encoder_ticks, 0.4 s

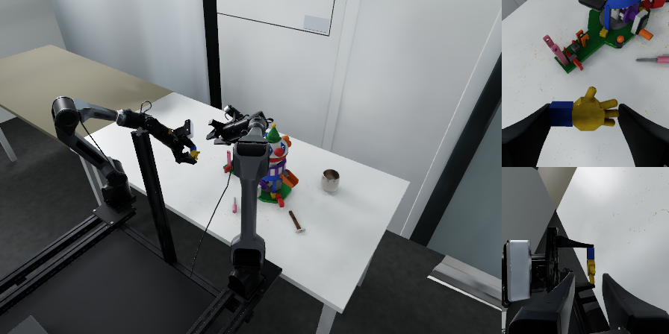R joints 32 114 -93 61 67 -31, 303 90 230, -18 81 -56, 53 -40 -75, 29. L joints -24 64 -30 -16 19 38, 254 162 157, 54 -32 -78, -68 -71 -18, 75. Camera -458 -636 948, 63 45 -63, 59 -81 1
2408,3347,995,2745,2807,1700,29,1774,2775,1704,1868,2269,2483,75

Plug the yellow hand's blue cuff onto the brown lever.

2447,3410,967,2765,2811,1656,30,1769,2765,1714,1861,2257,2485,64
